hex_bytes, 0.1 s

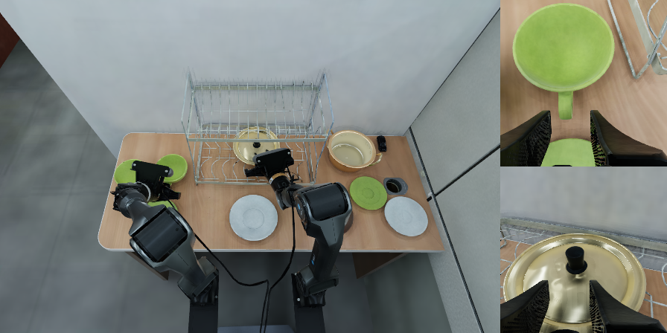R 51 851 549, -31 36 88, 95 3 32, 37. L -270 867 428, 13 84 52, 98 -2 -21, 35. Camera 936, 1 86 51, 100 -1 0

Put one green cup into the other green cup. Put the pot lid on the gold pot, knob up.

7FA7FF7F67FA7F37F59FA7FC807806800800800A25
